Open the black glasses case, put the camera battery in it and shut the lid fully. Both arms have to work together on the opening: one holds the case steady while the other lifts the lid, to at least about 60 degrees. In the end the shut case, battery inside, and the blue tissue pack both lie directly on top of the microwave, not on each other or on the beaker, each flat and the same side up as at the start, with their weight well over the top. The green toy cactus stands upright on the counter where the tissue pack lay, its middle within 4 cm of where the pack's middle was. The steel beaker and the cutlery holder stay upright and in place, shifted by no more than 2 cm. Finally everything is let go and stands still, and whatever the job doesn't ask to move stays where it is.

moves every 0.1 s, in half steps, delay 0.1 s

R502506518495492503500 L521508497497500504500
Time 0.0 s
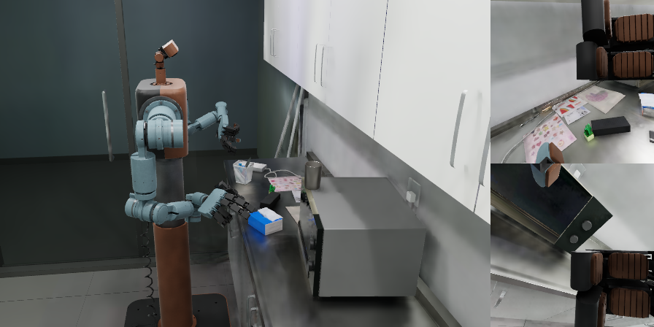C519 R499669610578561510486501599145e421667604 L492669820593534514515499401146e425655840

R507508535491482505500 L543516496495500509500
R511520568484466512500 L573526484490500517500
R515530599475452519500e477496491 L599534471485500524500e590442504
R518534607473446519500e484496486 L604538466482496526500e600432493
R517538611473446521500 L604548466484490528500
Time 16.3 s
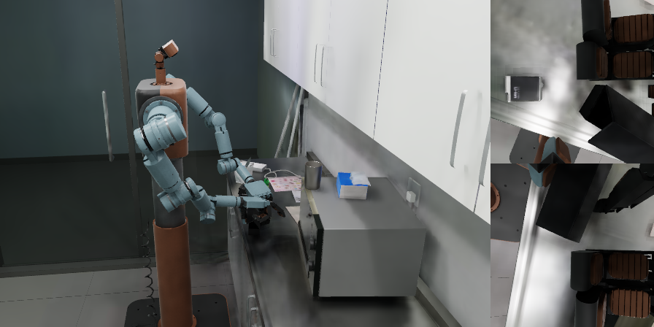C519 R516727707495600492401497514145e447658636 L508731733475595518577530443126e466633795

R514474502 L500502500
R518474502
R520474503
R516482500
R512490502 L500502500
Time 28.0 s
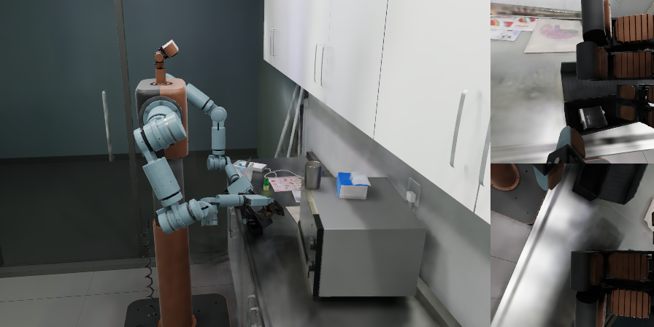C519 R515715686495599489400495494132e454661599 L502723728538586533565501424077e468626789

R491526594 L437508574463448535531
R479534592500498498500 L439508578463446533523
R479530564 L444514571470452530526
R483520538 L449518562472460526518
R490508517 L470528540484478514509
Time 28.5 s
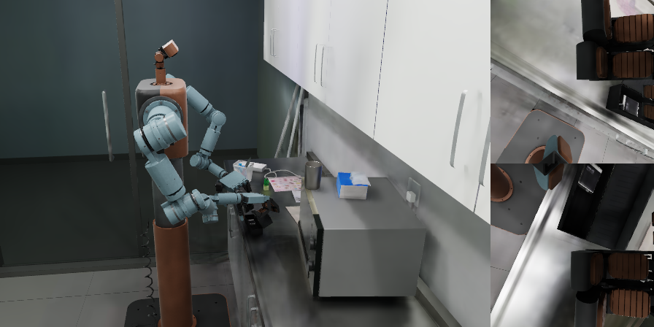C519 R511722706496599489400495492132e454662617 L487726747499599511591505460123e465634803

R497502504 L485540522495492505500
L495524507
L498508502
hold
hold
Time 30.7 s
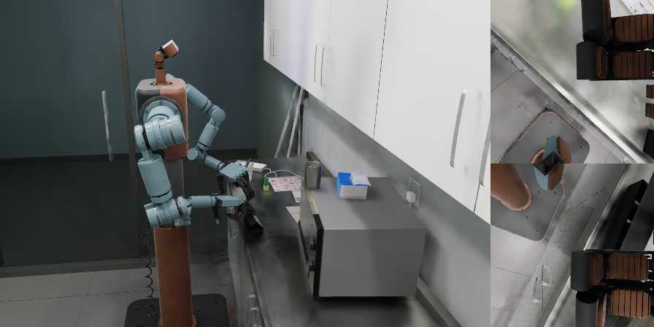C519 R484722701496599488401494491133e441666612 L491724778494598517597510480116e465629820

R528478502 L575480587520466503492
R537506507 L575480587518464500495
R518530504 L575480587518464498493
R496544499 L575480587520466501494
R486548496 L575480587520464501491
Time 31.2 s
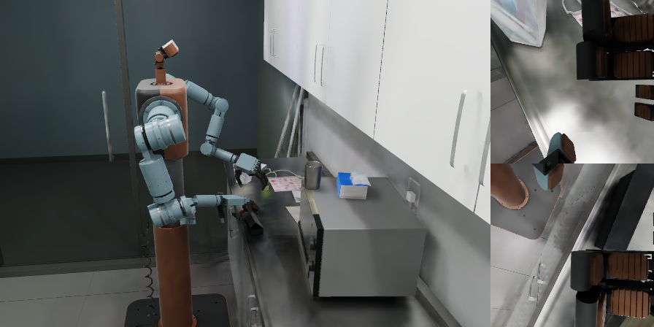C519 R489725701495599489401494492133e443665612 L510719802483593532598513515099e469619823

R488544496 L575480585518464500494
R492534499 L573482583516466500493
R496524497 L572480578516468498495e500492514
R498512500 L551486557512476500500e495502520
L531494541506482501500
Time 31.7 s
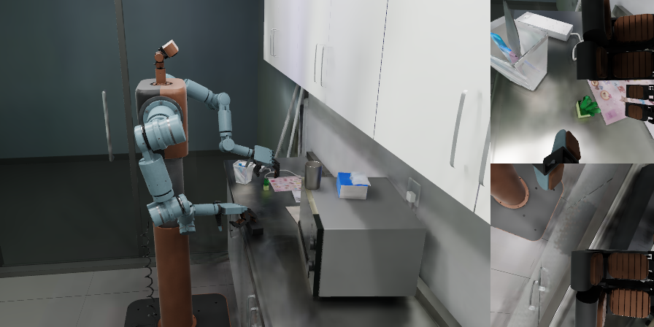C519 R487733700496599489400495492134e442665616 L529714824472587540589507545085e470614825

R502484500 L516498518504492501500
R504466503 L504500501
R530462520500496500485 Le488512529
R558462536500492500484 Le485514536
R576466549502492498481
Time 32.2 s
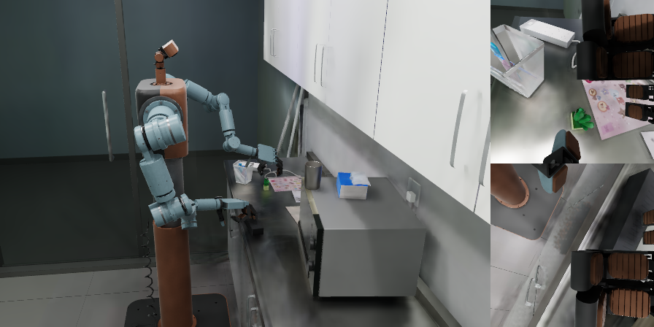C519 R493726704496599487401494488113e446664616 L531714826470586541587507549085e469616828

R587470558502490498483
R567480541500492500492
R545484526500496500495 Le484514532
R520492513e502496512 Le484512528
R505496505 L497502504
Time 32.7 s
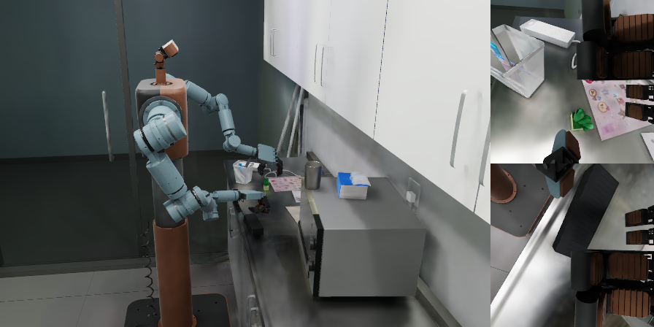C519 R508721714497599488402495482090e455660622 L531715826470587540587507549085e467617831

hold
hold
hold
hold
hold
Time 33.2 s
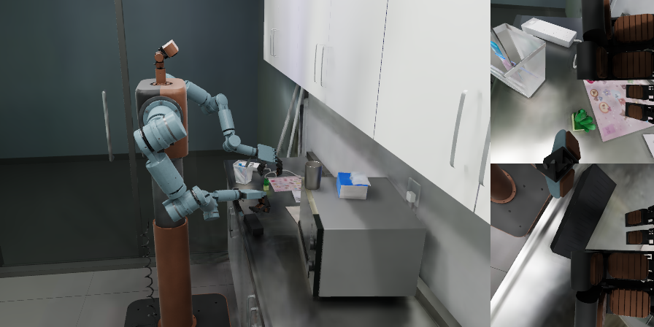C519 R508721714497599488402495482090e455661622 L531715826470586541587507549085e467617832

hold
hold
R502516502 L494510511500506500485
R501530504 L491518525500512500485
R502542502 L491536525502510500494
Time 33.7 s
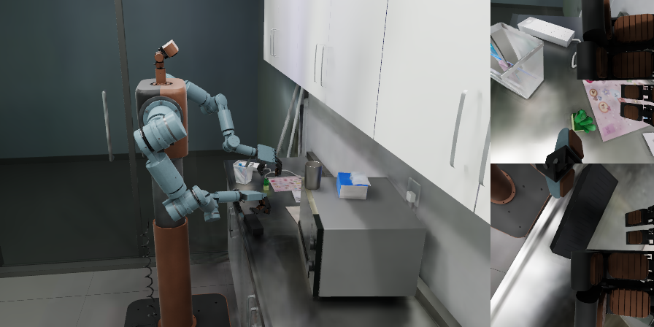C519 R508725714496599489402494483090e454660625 L530716828472587541589507545068e466620832

R504550503 L492552517
R504542501 L495558505
R502532500 L498560502
R508520503498498498470 L498554500
R514506504498498498470 L496542499
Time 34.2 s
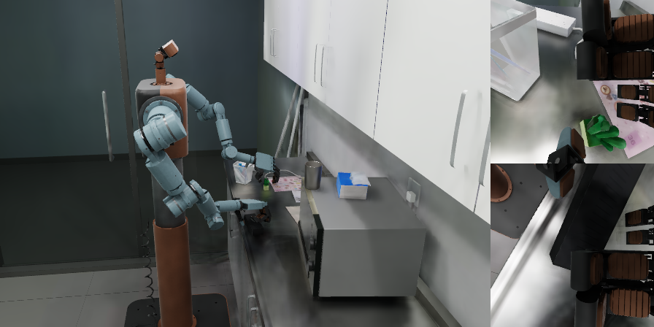C519 R509735714496599489402494483062e452659633 L529731831473586543590507544065e463630829

R514504502498500500479 L504528501500502500469
R510504501500500500480 L514520504500502500469
R504502503500500500492 L512512504500500500485
R502500500500500500493 L506506503500500500487
R500482500500500500493 L504502503
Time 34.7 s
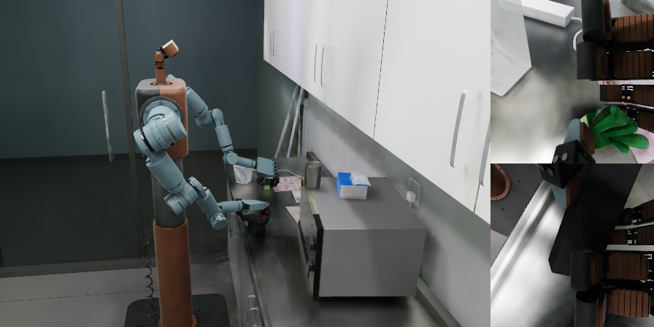C519 R511734716497599488402495482052e452658634 L531735832473586543590507543020e462634826

R500466498
R502460500 L499478496
R502460500 L499454492
R500476500 L501454476
R500494500 L500466458
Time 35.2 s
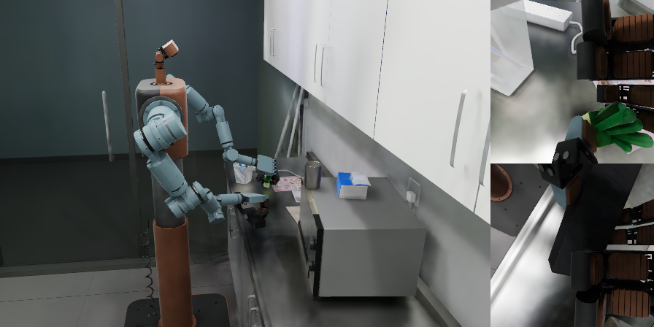C519 R510726716497599488402495481052e455659628 L531729829473586543590507543021e463631828

L502482474
L503494492
hold
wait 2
R504486486500508500490 L496498481500504500500
R506474475500516500490 L493496463500508500500
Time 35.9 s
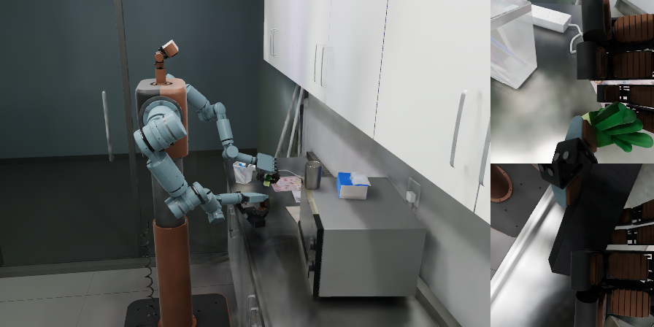C519 R511725715497599488401495484052e454660626 L530727824474586543591507542021e465628827

R511448451502526500490 L486492425500514500500
R518424428502534500490 L482488393500520500500
R519414418504530503490 L480490378498524502500
R520412416504522503490 L481490376498526500500
R524410412502514502490 L481492372500526500500
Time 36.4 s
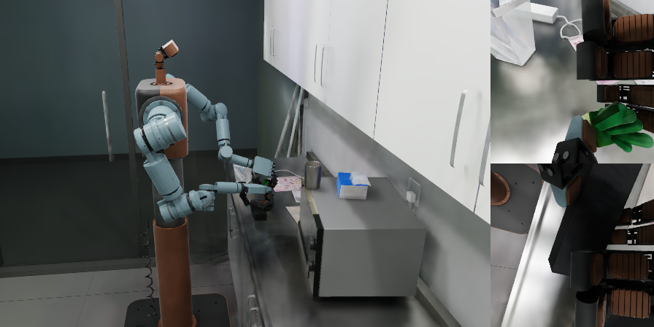C519 R516705697495599489400496508052e451663614 L526725797482586547597507524021e467628820

R524410412502510500490 L481494372500526500500
R526410415504504501490 L485494371498526500500
R528414413 L487498375498524500500
R531410409502496500490 L487502371498526500500
R533410410502494498490 L489506371500526500500
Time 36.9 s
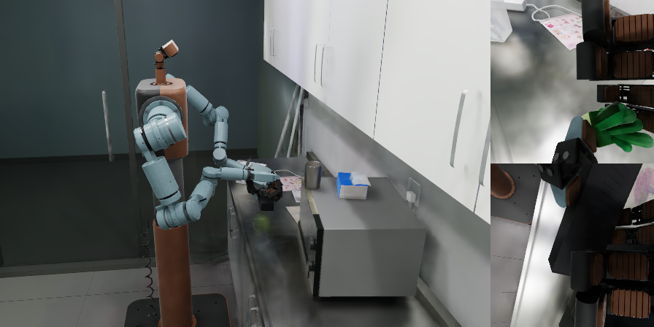C519 R523681673493599489401494511052e453661594 L522724763494587550600507500021e468630805

R537412408502492498490 L495510372500526500500e495510421
R539412408500492500490 L498512370498526502500e487512417
R543414407500492500490 L499516373500526500500
R545416407502492498490 L499520375500524500500
R551422404500494498490 L498536413500516500500
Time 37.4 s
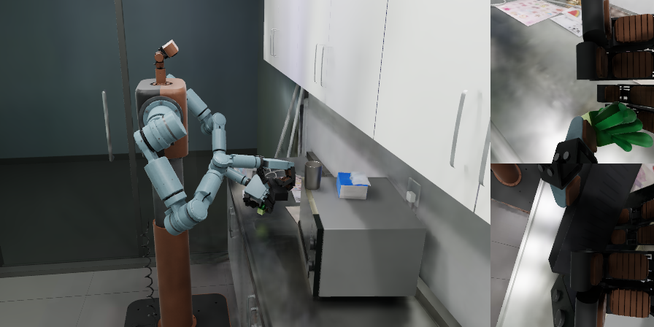C519 R534659648493599490400493502052e459648572 L522728729506586550597507476021e463635786

R556428401498496498490 L499550445500510498500
R570438403 L497544477
R582450404498500500490 L493530493
R596480416 L498516500
R605508429 L496504497
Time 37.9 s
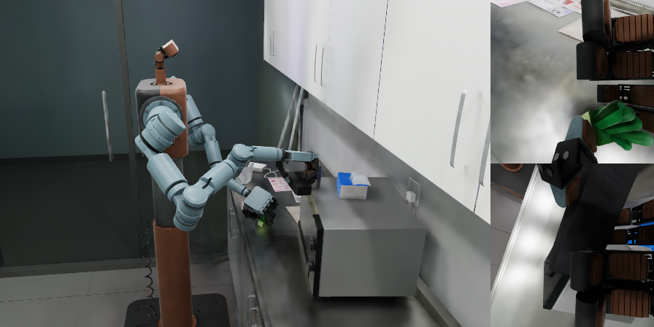C519 R554646623495599488400495500052e462631556 L522736722510586549595506471021e453643773

R603528437
R598536445
R565550465
R535562479500504500490
R513552494
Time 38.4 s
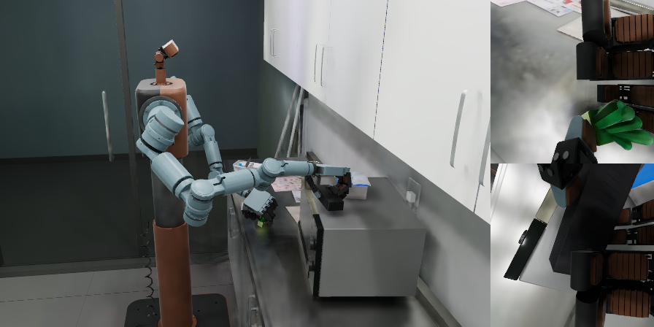C519 R575659611494599488400494502052e467629558 L522736721510586549595506471021e453643772

R502532500
R500516500
R500504500
hold
hold
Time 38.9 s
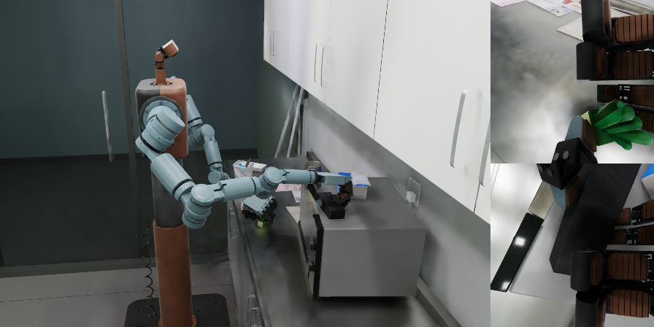C519 R575661611494599489400495502052e466633560 L522736721510586549595506471021e453643773

R496498499500500500525 L498496502500500500528
R490496499500500500524 L494492503500500500528
R486496498500500500538 L489490505500500502531
R484496498500500500525 L489488505500500500521
R492480499500500500510 L495478503500502500508
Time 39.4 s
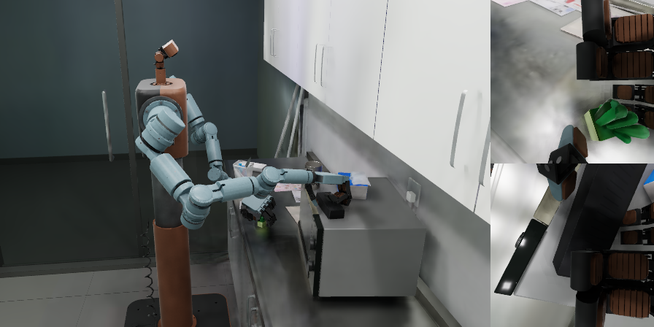C519 R572661612494599489400494501087e465631559 L519735722509587549595507471063e458640777

R498464500 L500468502
R486440498500500498508 L504442503
R472422496500498498508 L502424502
R443430492500498500523 L493426521498500498521
R417440485500500500521 L482436544498500498521
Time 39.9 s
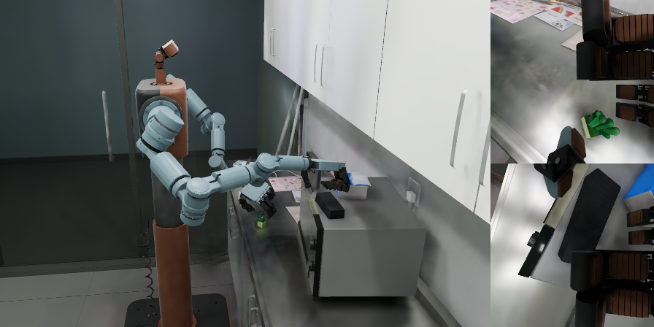C519 R565645611495599490400495501106e463624553 L517720724509587549595507470074e467629786

R435460487498500500516 L474452561500500500535
R459476490498500500509 L468462570500500500529
R481488493 L477476553500500500523
R494498497 L485484538502500500513
L494492517500500500505
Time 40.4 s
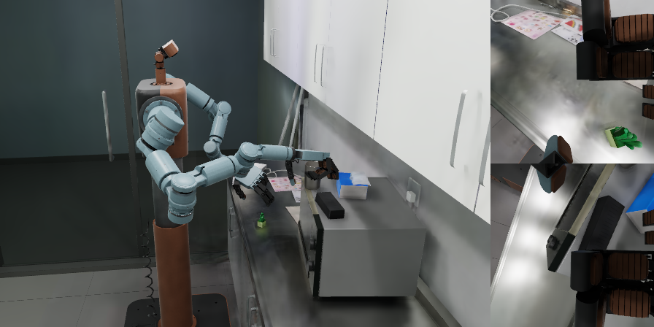C519 R555639610494599489400494500121e455618546 L510711738509587549595507470121e472620798

L499498504
hold
hold
hold
hold
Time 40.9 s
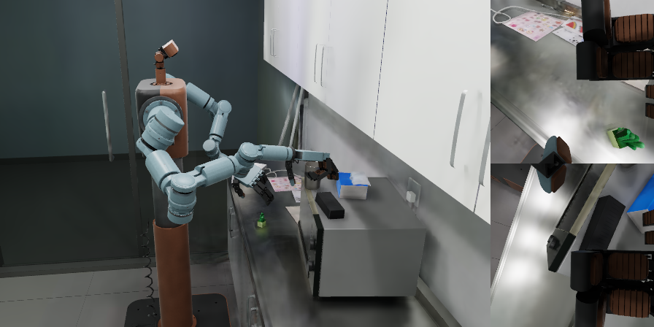C519 R555640610494599489400494500121e455618546 L510711739509587549595507470121e473619799

hold
hold
hold
hold
hold
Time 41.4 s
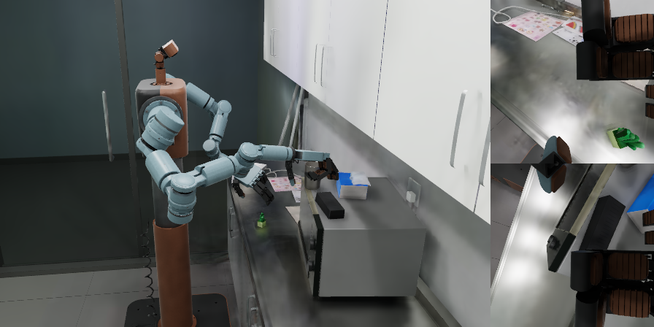C519 R555640610494599489400494500121e455618546 L510711739509587549595507470121e473619799

hold
hold
hold
hold
hold
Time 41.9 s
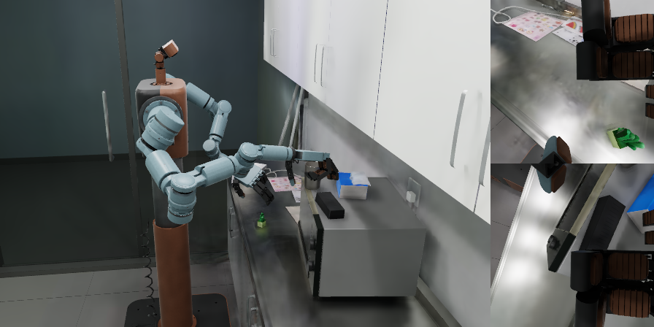C519 R555640610494599489400494500121e455618546 L510711739509587549595507470121e473619799

done
